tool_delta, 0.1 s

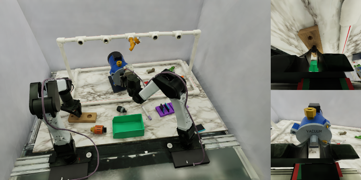R -73 722 866, -33 -1 94, 94 -1 33, 28. L -350 835 651, 0 100 3, 24 -3 97, 18. Camera 886, 0 70 72, 100 0 0

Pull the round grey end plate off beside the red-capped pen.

R500500500500500500472 L499500507502498499482
